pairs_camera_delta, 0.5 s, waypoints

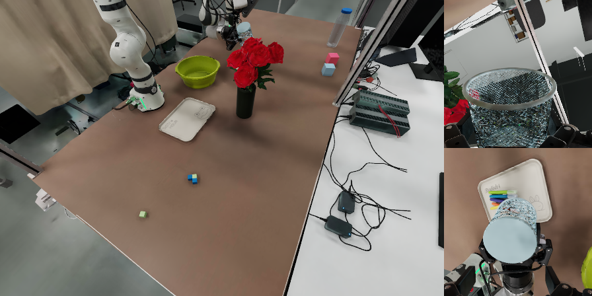R 97 -730 1059, 12 8 99, -57 82 0, 89. L 145 -695 1132, 67 43 -60, 58 -81 8, 87. Camera 765, -2 -58 -81

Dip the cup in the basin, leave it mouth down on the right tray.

R: position x=+1 y=-3 z=+7 rotation rx=-0.2 ry=+0.6 rz=+0.2 | L: position x=+2 y=-6 z=+1 rotation rx=+4.3 ry=+2.7 rz=-0.8 grip=-39
